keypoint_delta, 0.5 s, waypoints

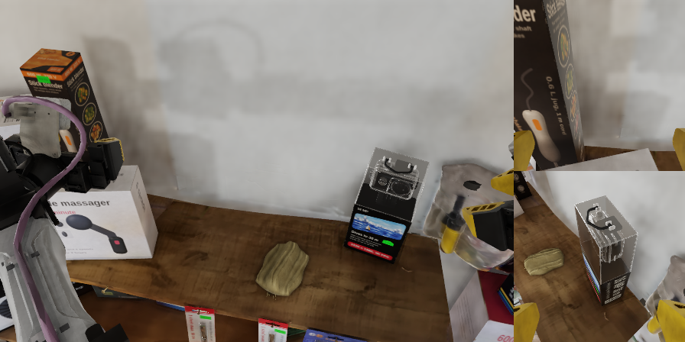R 321 437 377, -58 51 64, 74 1 67, 80. L -272 425 482, 19 24 95, 98 -4 -18, 94. Camera 705, 0 71 70, 100 0 0

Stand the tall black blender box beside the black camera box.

R500500500497500497503500503 L451480502511460500504454510
